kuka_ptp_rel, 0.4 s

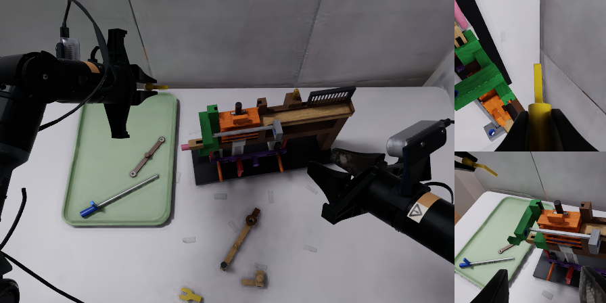R joints 25 55 -58 20 37 -4, 263 -133 387, 67 59 -45, 50 -81 -31, 45. L joints -11 98 -103 -23 65 -89, 425 143 344, 45 -46 -76, 85 -2 52, 14. Camera 67 12 864, 41 -1 -91, -1 -100 0

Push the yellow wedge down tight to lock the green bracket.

R: GRIP(45.8)
L: PTP_REL {A1 3.22, A2 8.23, A3 6.19, A4 -14.36, A5 2.53, A6 0.03}
L: GRIP(0.0)
